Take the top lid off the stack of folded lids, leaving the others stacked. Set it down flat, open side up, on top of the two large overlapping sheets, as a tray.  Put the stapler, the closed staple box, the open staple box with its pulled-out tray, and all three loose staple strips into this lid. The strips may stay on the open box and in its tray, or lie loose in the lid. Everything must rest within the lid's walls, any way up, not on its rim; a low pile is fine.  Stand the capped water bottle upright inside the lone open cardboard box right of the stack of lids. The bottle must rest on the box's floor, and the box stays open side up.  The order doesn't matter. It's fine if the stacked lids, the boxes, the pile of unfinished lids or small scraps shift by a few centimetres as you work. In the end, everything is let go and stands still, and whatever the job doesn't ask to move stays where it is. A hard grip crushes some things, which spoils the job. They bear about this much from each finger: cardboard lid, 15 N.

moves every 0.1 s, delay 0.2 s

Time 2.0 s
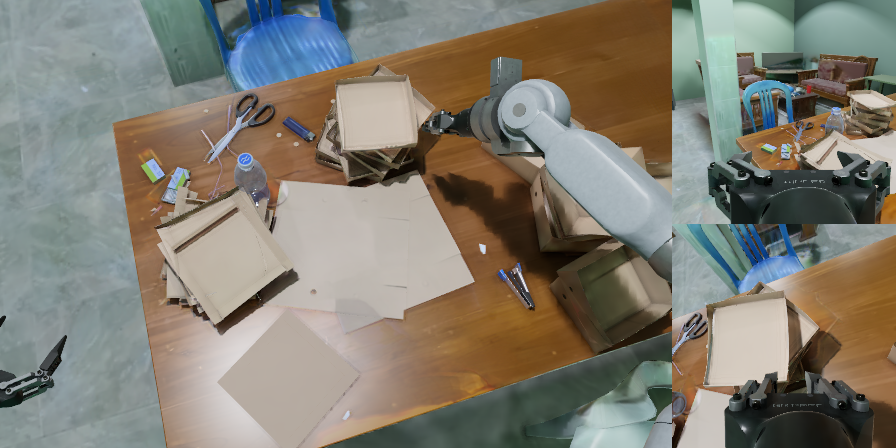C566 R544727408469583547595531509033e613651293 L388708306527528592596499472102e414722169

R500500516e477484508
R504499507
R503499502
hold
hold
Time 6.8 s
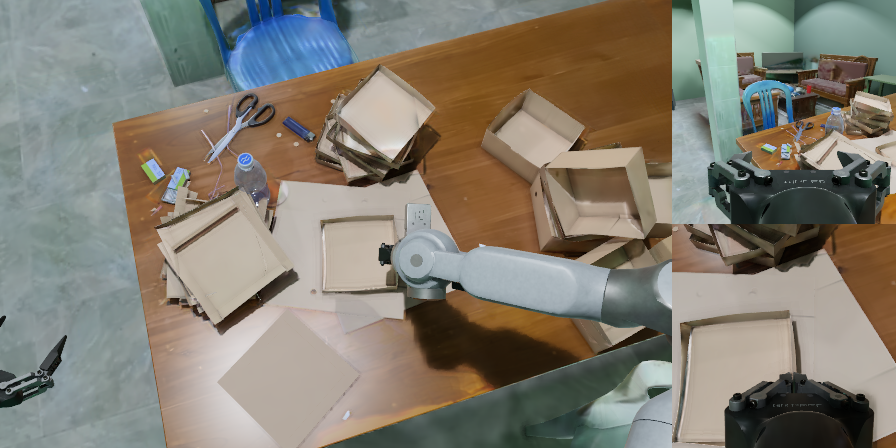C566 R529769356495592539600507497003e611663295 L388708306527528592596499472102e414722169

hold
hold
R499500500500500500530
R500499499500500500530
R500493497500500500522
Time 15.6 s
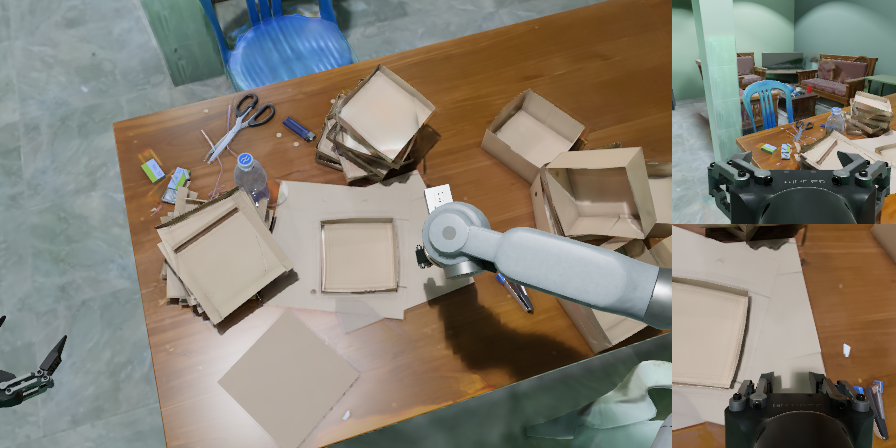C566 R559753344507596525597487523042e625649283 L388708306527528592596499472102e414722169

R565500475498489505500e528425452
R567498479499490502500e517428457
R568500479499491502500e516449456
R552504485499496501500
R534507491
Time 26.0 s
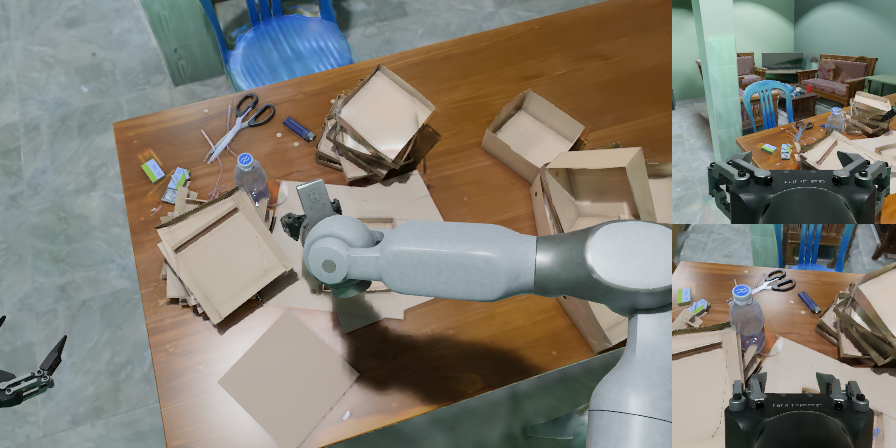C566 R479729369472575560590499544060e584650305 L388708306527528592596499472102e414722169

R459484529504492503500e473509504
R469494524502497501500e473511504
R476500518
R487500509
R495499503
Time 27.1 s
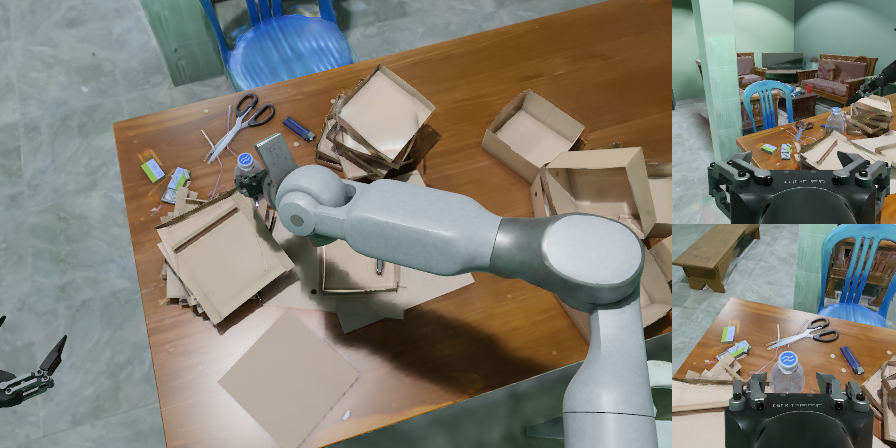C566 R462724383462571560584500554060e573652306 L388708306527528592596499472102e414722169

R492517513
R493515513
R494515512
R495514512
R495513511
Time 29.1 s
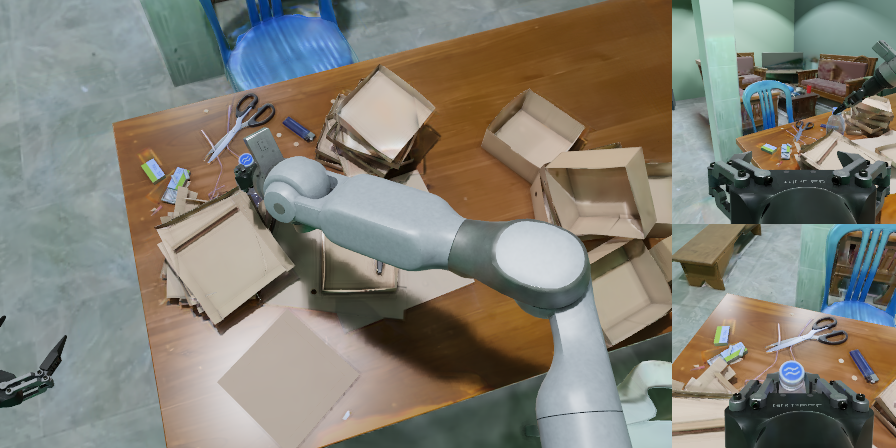C566 R458731391463572559584499554029e565655306 L388708306527528592596499472102e414722169

R509435501
R511434502
R521438504501503501490
R531442508501505501490
R546457512501506501490
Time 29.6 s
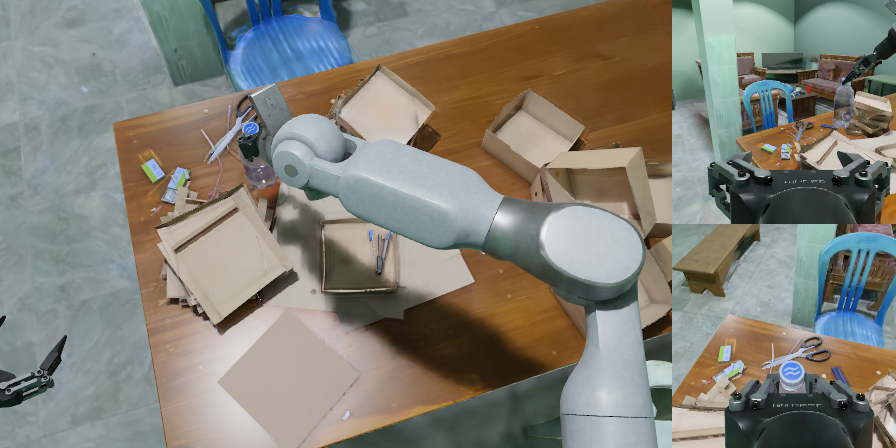C566 R467701392464572560586500551029e575642304 L388708306527528592596499472102e414722169

R556468516501508501490
R563485517500509500490
R562492517500509500490
R564497518500510500490e535492489
R564498518500510500490e533492488
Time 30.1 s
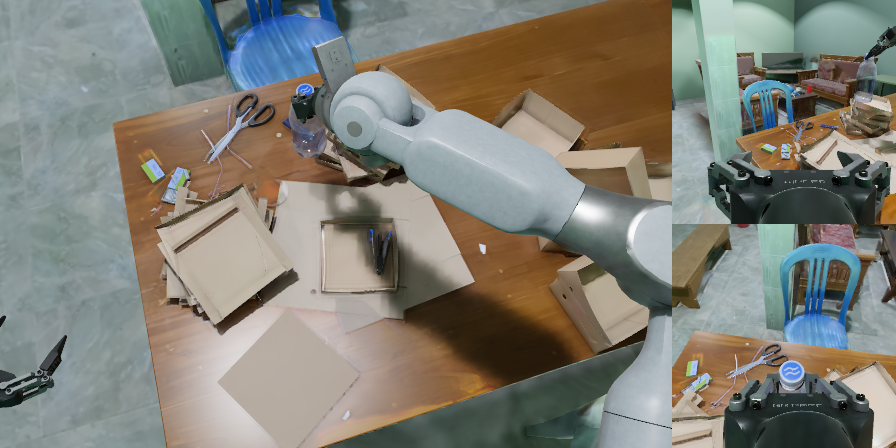C566 R497691400474571565593500538029e592636300 L388708306527528592596499472102e414722169

R565497518501510500490
R564498518501510501490
R565498519500510500490
R565497519500510500490
R566495520501510500490
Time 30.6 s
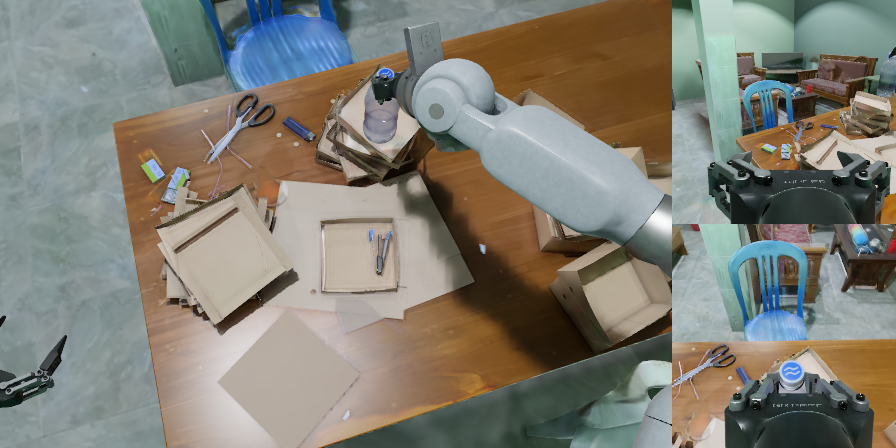C566 R527691407484572568597500523029e606635295 L388708306527528592596499472102e414722169

R567497520501510500490
R566497520500511501490
R566497520500511501490e514496490
R566496520501510500490e512496491
R567496520501510500490
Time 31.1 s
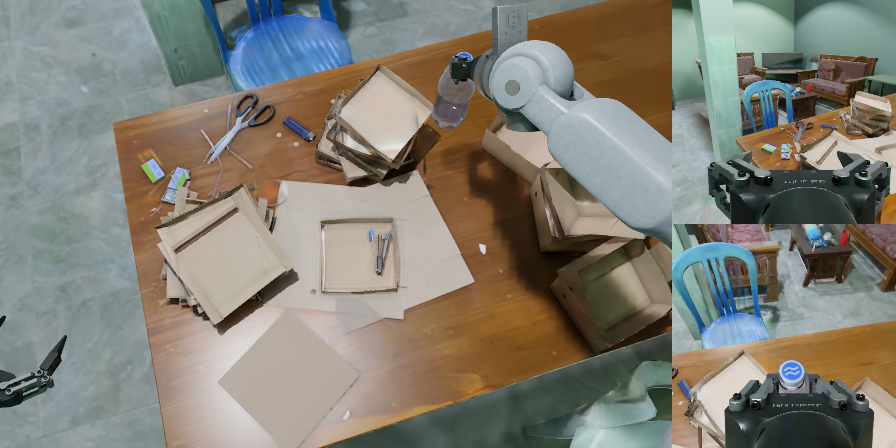C566 R560691416497572570600500505029e615636289 L388708306527528592596499472102e414722169

R566502520501510500490
R566507521501510500490
R559525518500508501490
R553537517500506501490
R538549512499504500490
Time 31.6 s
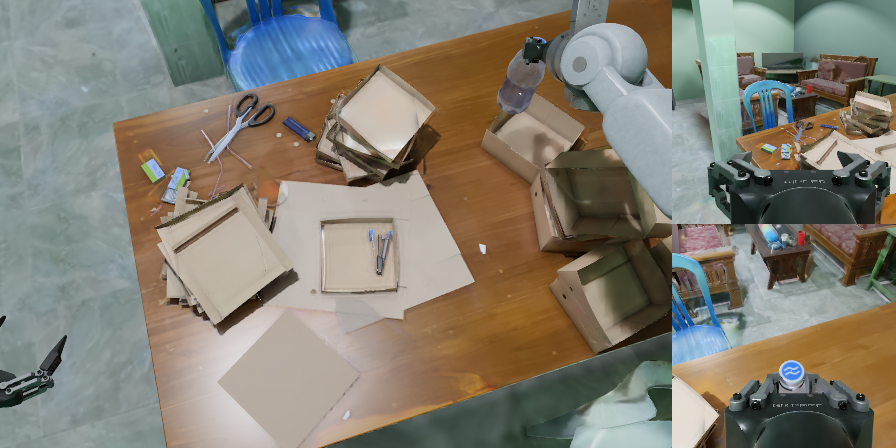C566 R595696425508571570599500489029e619640287 L388708306527528592596499472102e414722169

R526552509
R511549505
R505546502
R500540501
R498536500
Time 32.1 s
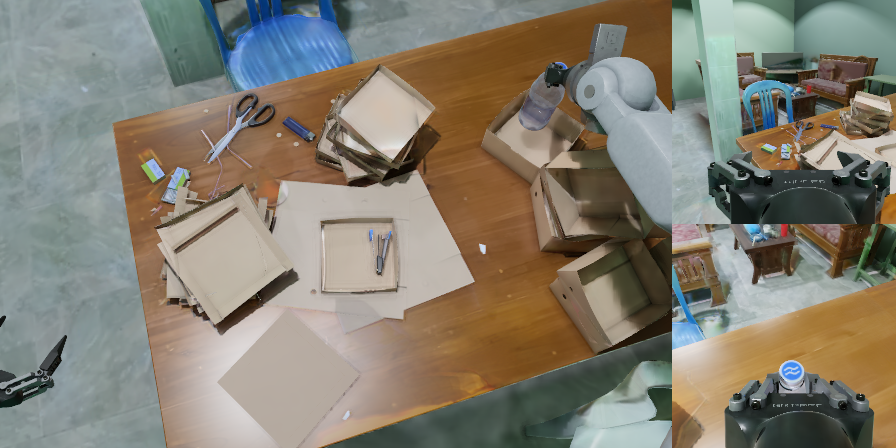C566 R605719428510571570599500486029e619648289 L388708306527528592596499472102e414722169

R498526501
R498519501
R498513501e495501503
R498513501e495500503
R498506501
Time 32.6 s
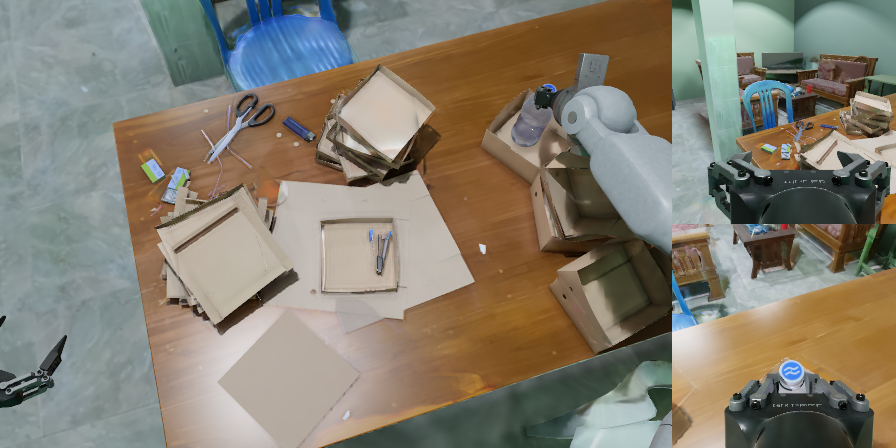C566 R605732428510571569599500486029e618653291 L388708306527528592596499472102e414722169

R498500502
R497498501
R497498501
R497498501
R497498501
R497498501
R498499501
R499499501
hold
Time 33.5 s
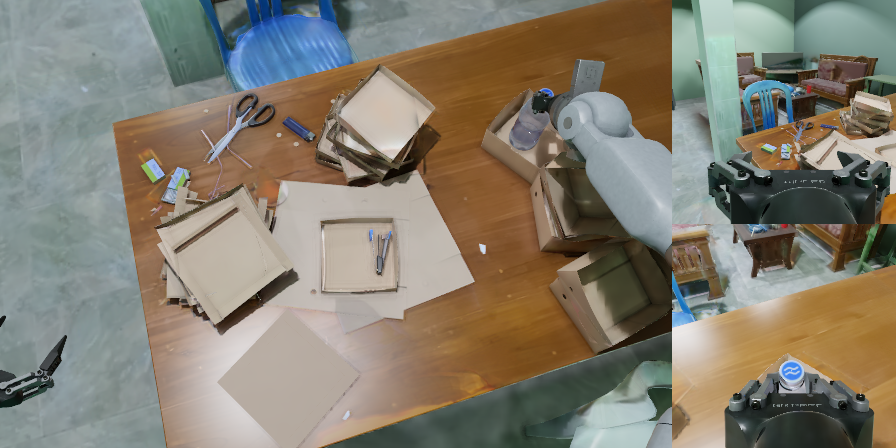C566 R605734428510571569599500486029e617653291 L388708306527528592596499472102e414722170

hold
R500498499500500500537 L502504510498497499460
R500498498500500500537 L505508520496494499460
R499493493500500500533 L512512533495491498460
R500491487500500500514 L513515542493488497477e474478495
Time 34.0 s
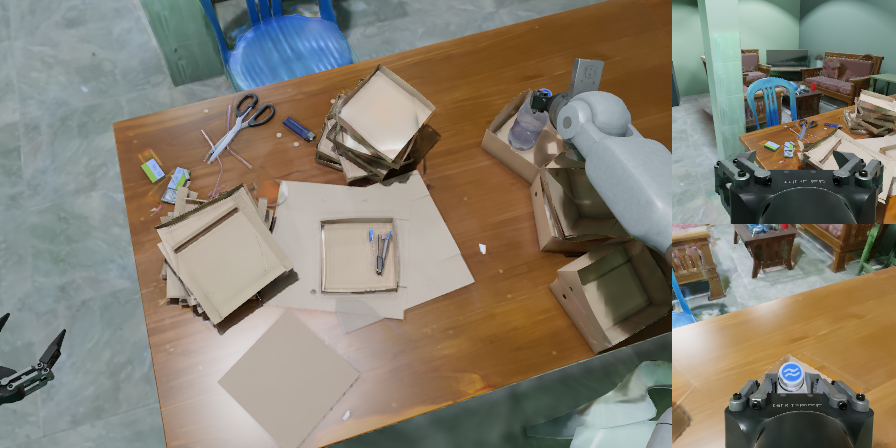C566 R604732428510571570599500486051e618652290 L388710310523531592597497477074e412720171

R499484481 L518517550492486497489e448454491
R497480476 L518528554488484498500e436448509
R496478474 L522534559486482496500e440459539
R494478474 L522534561485481496500e449474566
R494476472 L521533563485480497500e464491588
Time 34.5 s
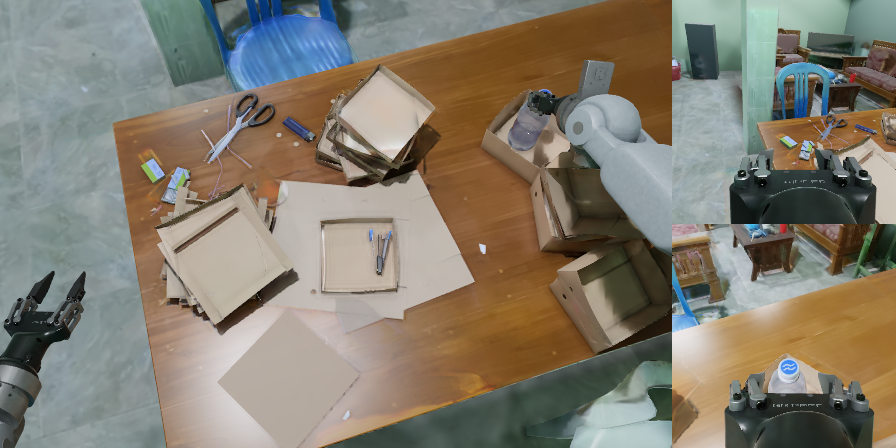C566 R604723420510570570599500486065e626648283 L394718333502541591599490502052e399713181

R493473469 L518533564485479497500e484505602
R491469466 L518530564486480497500e504515608
R490467464e519485475 L518526564488482497500e524519607
R490472471e513487480 L517523561489483497500
R494480478 L512524557489483496500
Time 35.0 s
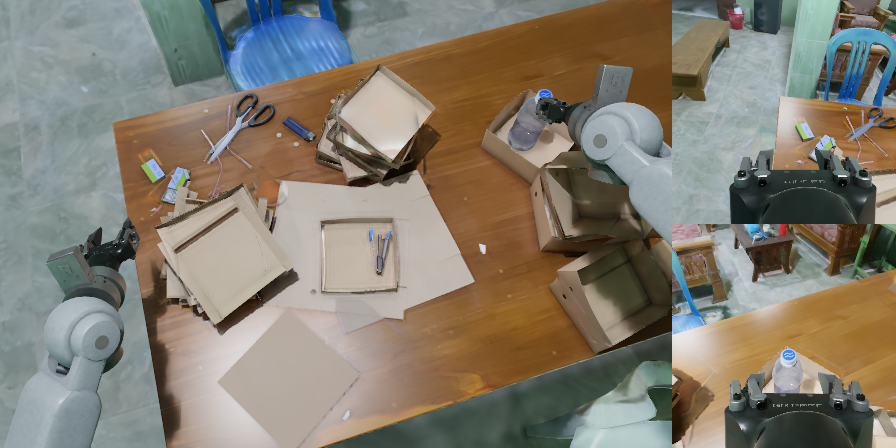C566 R601708404510571570599500486065e634642273 L404732363476561576592489538052e395711221

R498494487 L512528556490484496500e541491580
R500501495 L505533553490484497500e535478572
R500504498 L495541545492488498500
R501503498 L488547539494492499500
R501503498e498491500 L479550526495495500500
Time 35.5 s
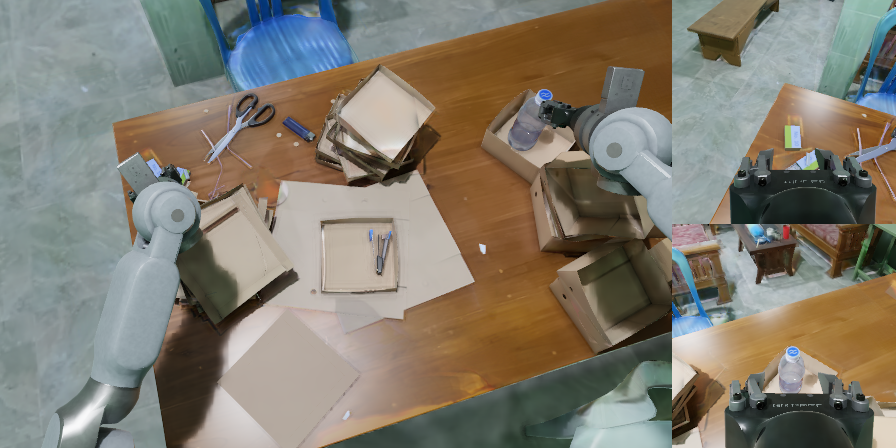C566 R599702399510570570599500486065e637639268 L411744391463573558578491561052e415711259

R501502499e497490500 L481544519497498500500e506484518
L482533511e501487511
R498499500 L485523508
L493511505
L499504502
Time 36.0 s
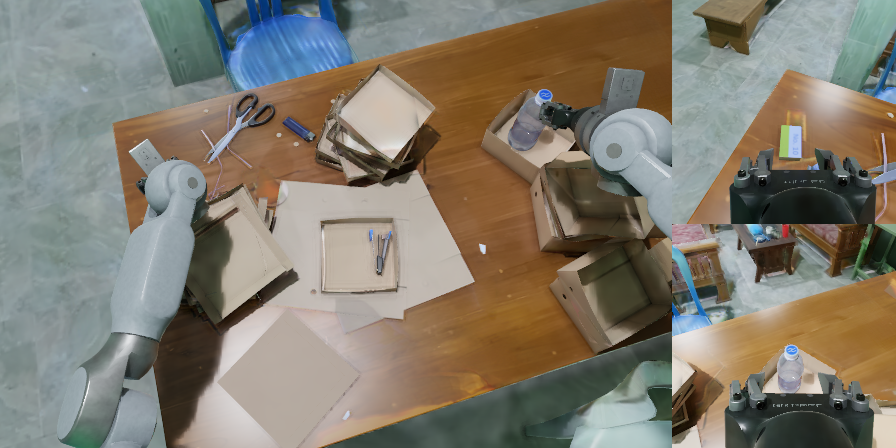C566 R599703399510571570599500486065e637637268 L403763402461575553576494565052e422705270

L500500501
hold
hold
hold
hold
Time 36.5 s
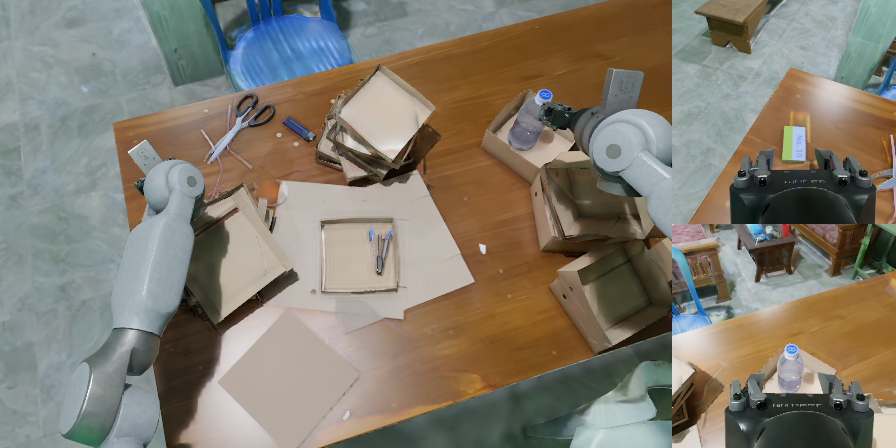C566 R599703399510571570599500486065e637637268 L402764402460575553576494565052e423703271

L496506506
L491513511
L488516509
L488515506
L490513506
L491512506
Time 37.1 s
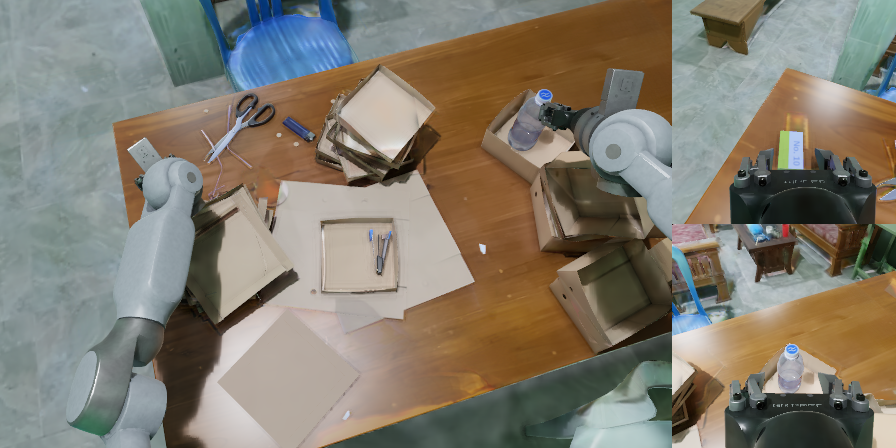C566 R599703399510571570599500486065e637637268 L400769407461575554576494564052e426700275

L493508503500499500460
L495504499499499500460
L498501499499499500460
L500500499500500500469
L500500499500500500469e496499499
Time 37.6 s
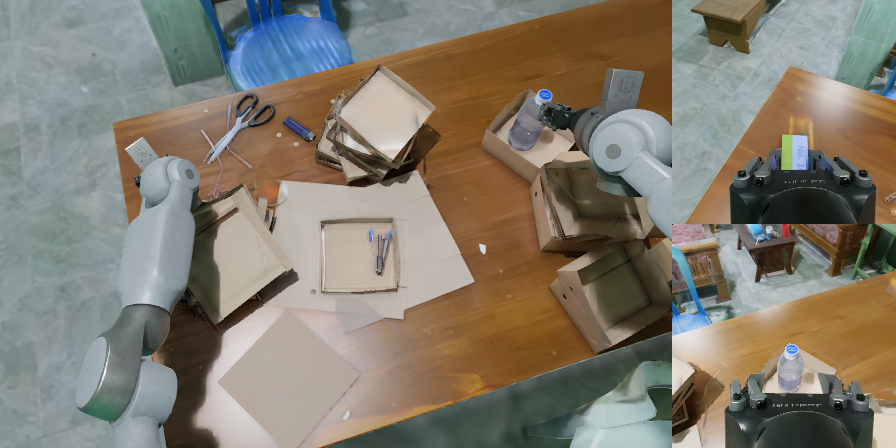C566 R599703399510571570599500486065e637637268 L398772409461575553576494565031e429697278

L498501499500500500469
L496500499
hold
hold
hold
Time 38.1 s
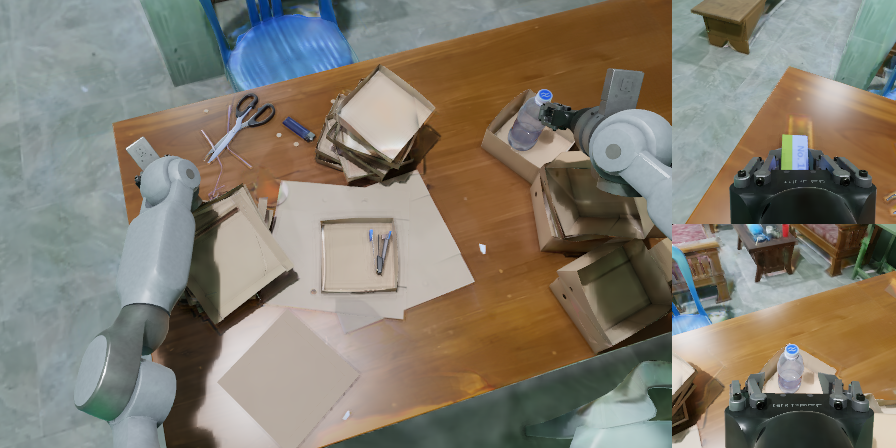C566 R599703399510571570599500486065e637637268 L398772409460575553576494565031e429697278

hold
hold
L502491495
L504483491
L507475490
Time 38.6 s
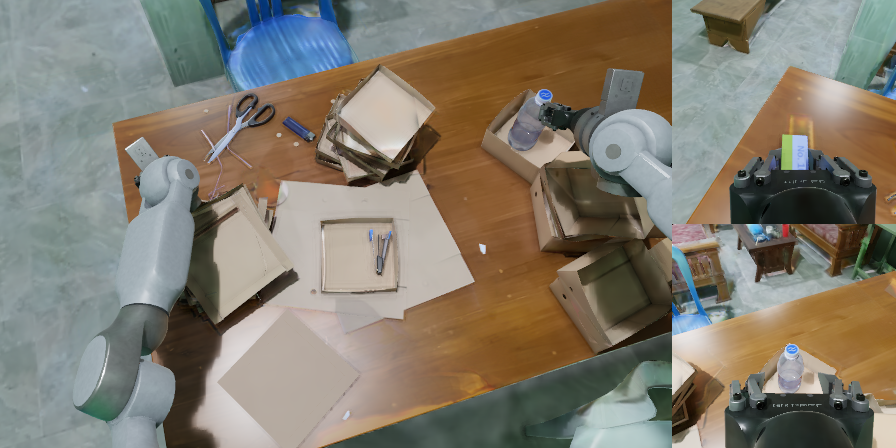C566 R599703399510571570599500486065e637637268 L398771407460575553575494565031e427698277

L511470490
L510466491
L509463493
L509455494
L509448494e484488497
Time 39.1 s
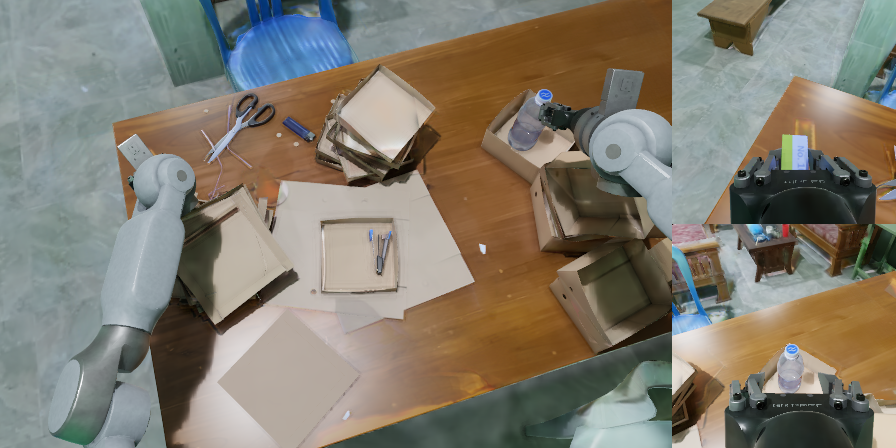C566 R599703399510571570599500486065e637637268 L400757401460575552575494566031e418701270

L524453491501506500490e481491492
L538459487501511501490
L556481482501514500490
L563493480501516500490
L565500478500517500490e484501484
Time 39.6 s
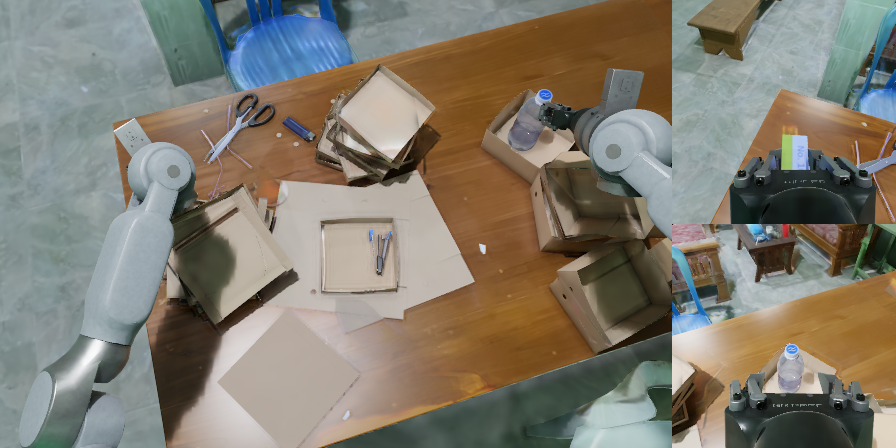C566 R599703399510571570599500486065e637637268 L414738394467575557582494556031e411699266

L564499478501517500490e482495487
L562497478501517501490
L566499478501517500490
L566501477500517500490
L564501477500516500490e494492500
